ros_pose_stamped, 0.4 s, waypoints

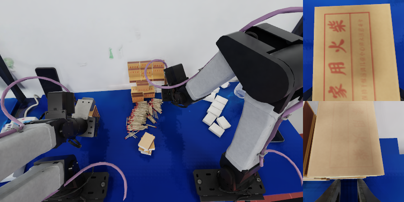R 375 -95 18, 70 6 -71, 8 -100 0, 20. L 212 228 19, 55 -6 -84, -11 -99 0, 51. Camera -86 7 546, 61 -2 -79, -3 -100 1
right_pose: {position: {x: 0.3755, y: -0.0951, z: 0.0175}, orientation: {x: -0.924, y: -0.038, z: -0.379, w: 0.014}}
right_gripper: {position: 0.0196}
left_pose: {position: {x: 0.2123, y: 0.2282, z: 0.0193}, orientation: {x: 0.956, y: -0.055, z: 0.286, w: 0.017}}
left_gripper: {position: 0.0513}

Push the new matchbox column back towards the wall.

right_pose: {position: {x: 0.3835, y: -0.0953, z: 0.0135}, orientation: {x: -0.928, y: -0.041, z: -0.371, w: 0.009}}
left_pose: {position: {x: 0.2130, y: 0.2282, z: 0.0198}, orientation: {x: 0.957, y: -0.056, z: 0.283, w: 0.016}}
left_gripper: {position: 0.0505}
